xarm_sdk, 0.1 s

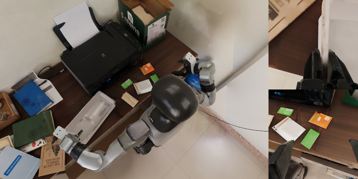R 174 -269 185, 74 34 -58, 40 -92 -2, 81. L 201 405 55, 33 7 -94, 39 -92 7, 6. Camera -69 200 896, 34 -25 -91, -58 -81 0
right.set_servo_cartesian([173.9, -269.0, 185.2, -177.6, -54.8, 21.5])
right.set_gripper_position(850)
left.set_servo_cartesian([200.6, 404.6, 55.3, 175.7, -19.5, 24.8])
left.set_gripper_position(67)

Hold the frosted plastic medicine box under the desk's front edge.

left.set_servo_cartesian([203.7, 402.6, 59.4, 174.7, -20.1, 24.8])
left.set_gripper_position(0)
